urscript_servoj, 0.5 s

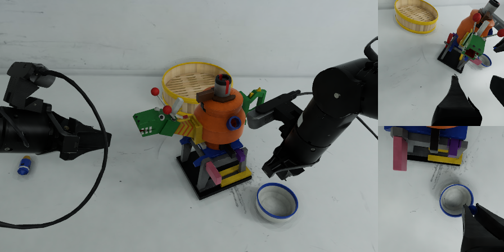R joints 22 96 -70 -2 56 -7, 330 -163 121, 20 5 -98, 53 -85 6, 13. L joints 4 74 -49 -63 50 68, 317 163 218, 50 -65 -57, -60 -74 31, 50. Camera 14 19 515, 74 -1 -67, 0 -100 1
servoj([0.3897, 1.6690, -1.2152, -0.0406, 0.9733, -0.1248]) # right
rq_move(223) # right
servoj([0.0652, 1.2953, -0.8528, -1.0972, 0.8777, 1.1862]) # left
rq_move(128) # left

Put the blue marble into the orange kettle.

servoj([0.5262, 1.5808, -1.3394, -0.1176, 0.8156, 0.0612]) # right
rq_move(235) # right
rq_move(127) # left
